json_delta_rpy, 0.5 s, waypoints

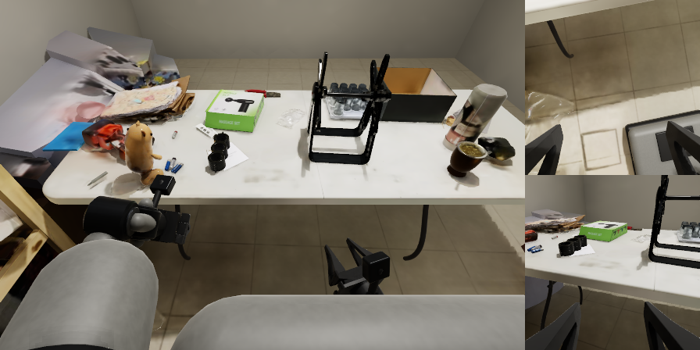R 344 -105 152, 95 31 0, 31 -95 0, 51. L 417 290 120, 49 -9 -87, -17 -99 0, 82. Base. Camera 61 60 671, 70 0 -72, 0 -100 0

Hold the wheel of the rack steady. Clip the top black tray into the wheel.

{"right": {"position": {"x": -0.2, "y": -0.9, "z": 8.0}, "rotation": {"roll": 0.0, "pitch": 0.3, "yaw": 0.0}}, "left": {"position": {"x": -0.2, "y": -1.3, "z": 7.7}, "grip": 0.91}}
